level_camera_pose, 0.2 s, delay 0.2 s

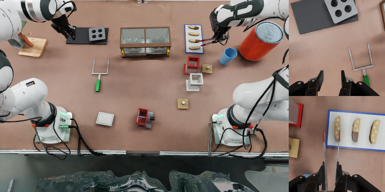R 459 915 746, -8 100 0, -5 0 100, 34. L -434 793 666, 0 100 0, 96 0 -26, 41. Camera 1034, -1 93 36, 100 1 0
R615729437492600500495500600034 L391698417500600500596500474041

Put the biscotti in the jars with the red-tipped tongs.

R614736440493600499495500600033 L391698417500600500596500474040
